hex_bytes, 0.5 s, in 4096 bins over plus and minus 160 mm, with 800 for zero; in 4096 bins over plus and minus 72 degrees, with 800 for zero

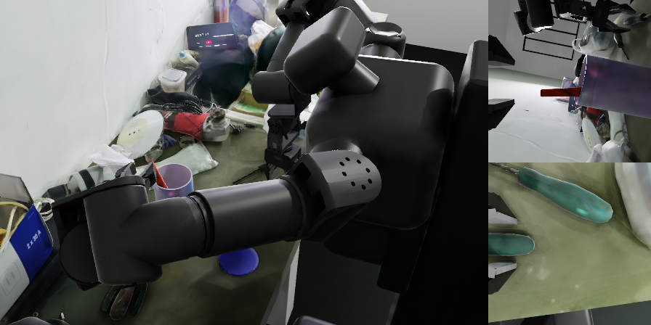R 100 976 1063, 0 100 -1, 85 0 -53, 46. L -217 741 844, 26 11 96, -95 19 24, 39. Camera 996, 0 65 76, 100 0 0

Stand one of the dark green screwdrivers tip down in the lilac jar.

80380180A8027FD806FFF8008008008008008009FC
